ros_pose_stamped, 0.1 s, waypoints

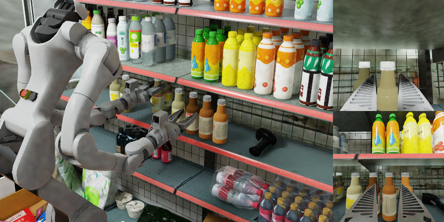R 405 -256 158, 98 0 18, 0 -100 0, 60. L 641 109 156, 98 -10 17, -10 -100 -1, 60. Camera -917 -1224 822, 72 59 -37, 64 -77 0
right_pose: {position: {x: 0.4051, y: -0.2557, z: 0.1583}, orientation: {x: -0.642, y: 0.000, z: -0.767, w: 0.002}}
right_gripper: {position: 0.0603}
left_pose: {position: {x: 0.6409, y: 0.1092, z: 0.1557}, orientation: {x: 0.642, y: -0.034, z: 0.765, w: 0.034}}
left_gripper: {position: 0.0595}

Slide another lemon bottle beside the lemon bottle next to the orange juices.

right_pose: {position: {x: 0.4059, y: -0.2551, z: 0.1583}, orientation: {x: -0.642, y: -0.001, z: -0.766, w: 0.002}}
right_gripper: {position: 0.0613}
left_pose: {position: {x: 0.6431, y: 0.1089, z: 0.1568}, orientation: {x: 0.644, y: -0.035, z: 0.763, w: 0.039}}
left_gripper: {position: 0.0364}
